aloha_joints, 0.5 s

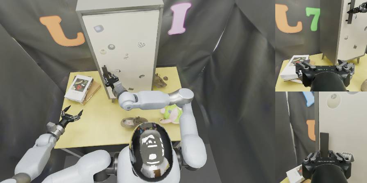R joints 14 83 -46 105 95 -19 70, 564 214 518, 87 46 -18, 46 -89 0, 28. L joints 18 30 60 -111 -87 -24 27, 421 451 332, 88 -39 -27, -40 -92 0, 101. Camera -96 38 1315, 53 -3 -85, -8 -100 -2
[0.306, 0.517, 1.040, -1.935, -1.526, -0.420, 0.473, 0.99, 0.252, 1.452, -0.811, 1.835, 1.650, -0.333, 1.223, 0.28]

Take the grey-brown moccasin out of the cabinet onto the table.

[0.306, 0.516, 1.040, -1.935, -1.526, -0.419, 0.473, 1.00, 0.255, 1.452, -0.814, 1.832, 1.650, -0.332, 1.220, 0.59]
